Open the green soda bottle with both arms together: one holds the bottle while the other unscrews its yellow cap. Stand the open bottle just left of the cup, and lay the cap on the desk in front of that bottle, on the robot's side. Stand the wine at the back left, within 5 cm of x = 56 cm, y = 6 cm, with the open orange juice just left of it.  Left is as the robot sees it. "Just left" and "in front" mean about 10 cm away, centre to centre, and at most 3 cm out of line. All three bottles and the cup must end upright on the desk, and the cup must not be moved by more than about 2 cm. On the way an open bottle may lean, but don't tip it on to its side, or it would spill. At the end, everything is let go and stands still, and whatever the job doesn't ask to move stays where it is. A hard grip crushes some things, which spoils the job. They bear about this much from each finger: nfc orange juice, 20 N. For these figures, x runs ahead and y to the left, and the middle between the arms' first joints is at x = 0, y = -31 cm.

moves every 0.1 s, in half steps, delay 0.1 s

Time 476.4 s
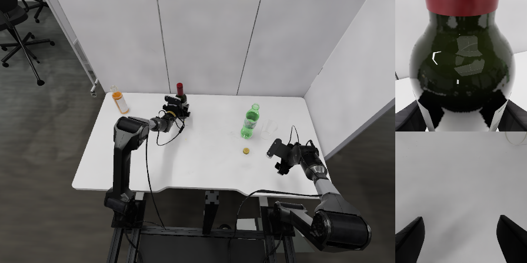C557 R592706347505594535557468576069 L481713433533536587594500465061

L500498500502500502485
L502498500502500502485
L502494500
L500488502
L498476502
L498466502
L498454502
L498444502
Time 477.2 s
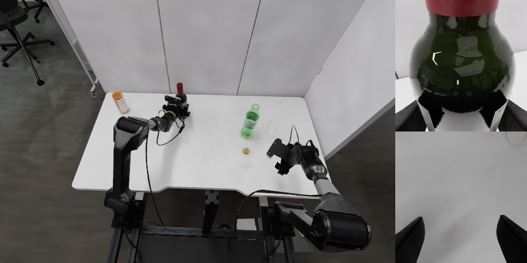C557 R592706347505594535557468576069 L480713433532538587594500465061

L498440504
L498436506508500498490
L500438508510500496490
L502438510512500495490
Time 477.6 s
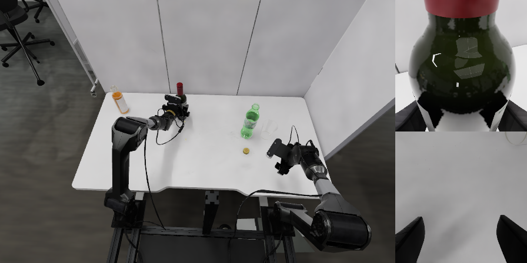C557 R592706347505594535557468576069 L480713432532543585594500465061

L505438512514500495490
L505438512516500495490
L505438512516500495490
L505438512516500495490
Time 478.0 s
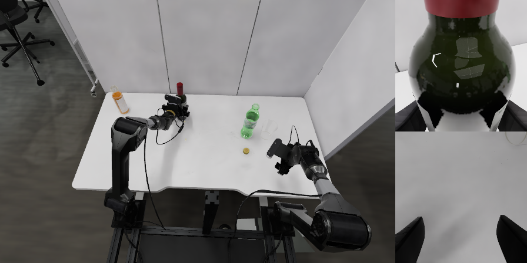C557 R592706347505594535557468576069 L480713432531544584594500465061

L505442512516500493490
L505444512516500493490
L505450512514500495490
L502460510512500495490
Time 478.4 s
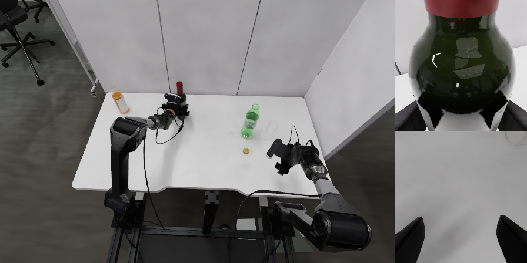C557 R592706347505594535557468576069 L480710432532542585594500465061

L502474510510500498490
L502486506506500498490
L502496504
hold
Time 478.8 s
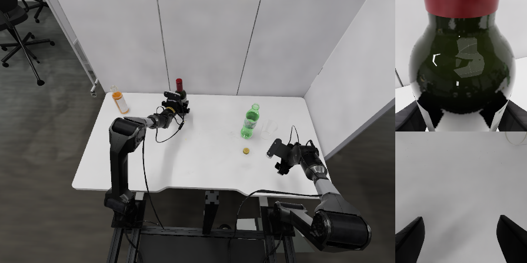C557 R592706347505594535557468576069 L480706433532538587594500465061

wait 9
L490504500500498500490
L480502501500496500490
L456504504500492500490
L434504505500486500490
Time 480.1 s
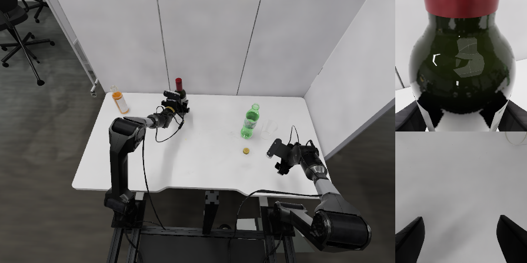C557 R592706347505594535557468576069 L479706434532537587594500466061

L406506508498480500490
L386502509500478500490
L366496512502472500490
L353494515502470498490
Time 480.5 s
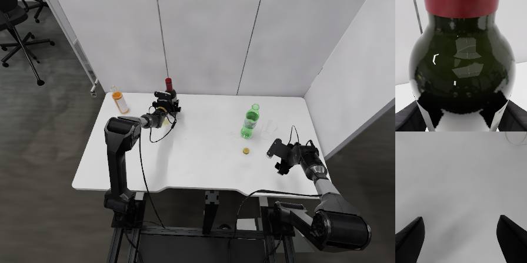C557 R592706347505594535557468576069 L464708436522538590597501476061

L347496515504468498490
L347498515502468498490
L362504511502472498490
L378510510502476498490
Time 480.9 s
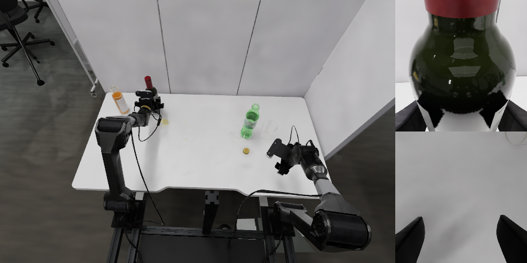C557 R592706347505594535557468576069 L439707439505537593600501494061

L404516509502480498490
L422520510500484500490
L452520506500490500490
L470516503
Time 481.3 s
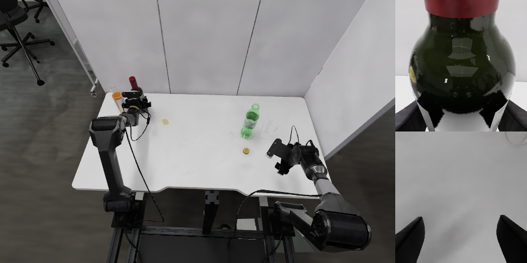C557 R592706347505594535557468576069 L422710441494537593600501506061

L486512503
L496508502
L502504500
hold
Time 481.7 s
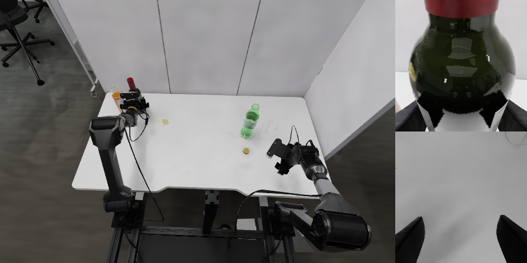C557 R592706347505594535557468576069 L419712441493537593600501508061

hold
hold
hold
hold
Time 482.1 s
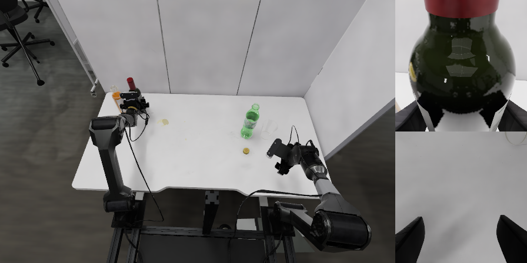C557 R592706347505594535557468576069 L419711441493536593600501508061

hold
L500504498
L500504498
L500504498
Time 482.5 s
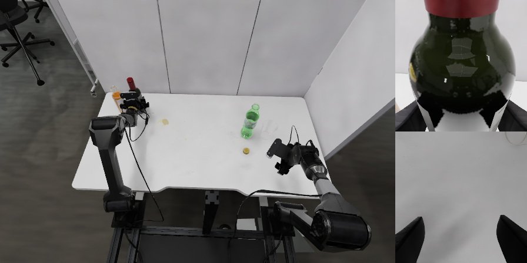C557 R592706347505594535557468576069 L419711442493536593600501507061

hold
L500508500
L500514500
L500516500
L500516500
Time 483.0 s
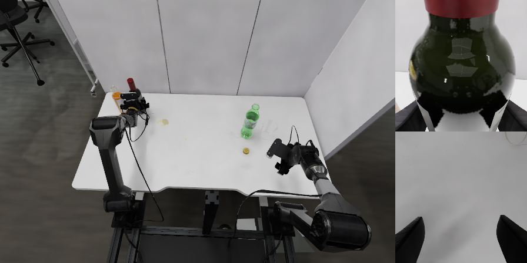C557 R592706347505594535557468576069 L419713441493536593600501507061

L500508500500500500523
L500506498498500500523
L500514496496498500516
L499550486482498499500
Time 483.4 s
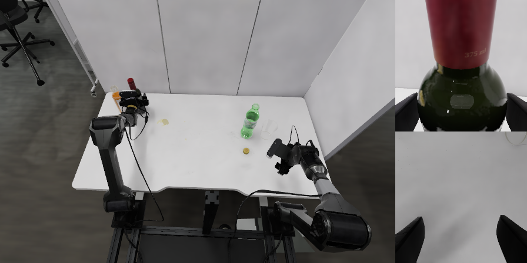C557 R592706347505594535557468576069 L419705444493526596600501507082

L499572480476500499500
L499576480474500497500
L501572480474500497500
L503562472478500499500
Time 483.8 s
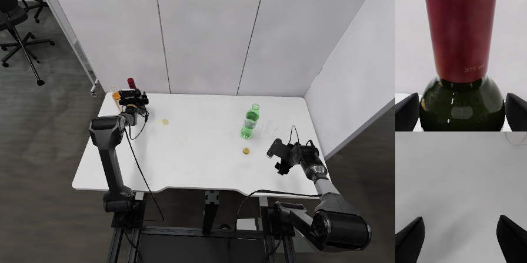C557 R592706347505594535557468576069 L419705444493526596600501507082

L502542466484500499500
L504512450492500500506
L503490434498500500506
L506466412502500500509
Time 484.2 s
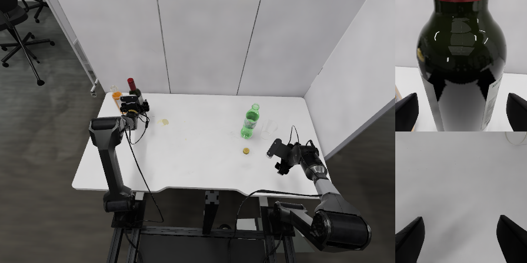C557 R592706347505594535557468576069 L420713437493536593600501507086

L507456400506500500507
L507456404506500500507
L508460412
L505468436
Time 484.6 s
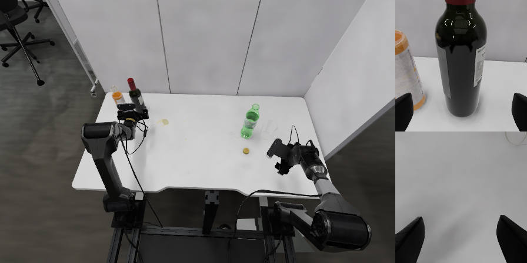C557 R592706347505594535557468576069 L421708421493537593600501507096

L504474456
L501480478
L500486490
L500488498
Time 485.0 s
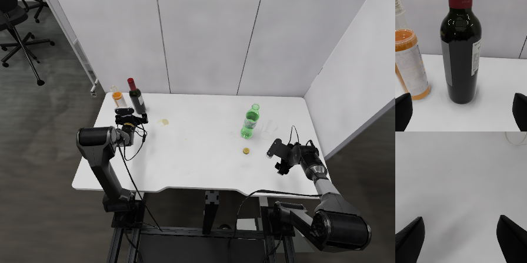C557 R592706347505594535557468576069 L422706413493536593600501507097

L500488500
L500488500
L498488500
L500492500
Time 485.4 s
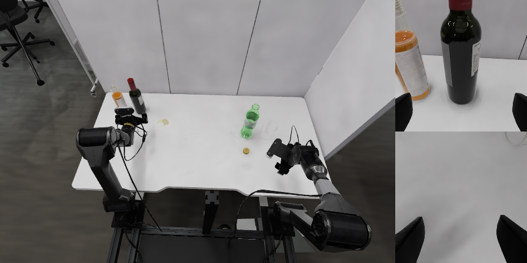C557 R592706347505594535557468576069 L422705413493535593600500507097

L500496500
hold
hold
hold
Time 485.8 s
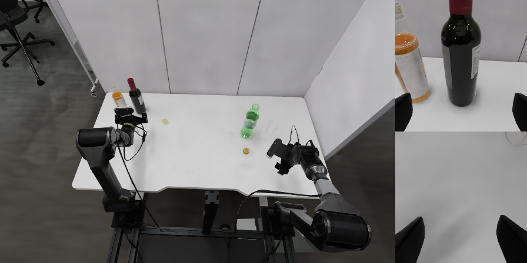C557 R592706347505594535557468576069 L422704413493534594600500508097

hold
hold
hold
hold
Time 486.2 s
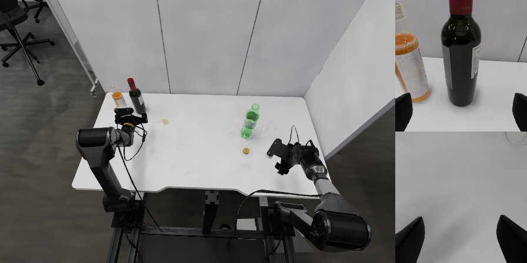C557 R592706347505594535557468576069 L422704413493534594600500508097

hold
hold
hold
hold
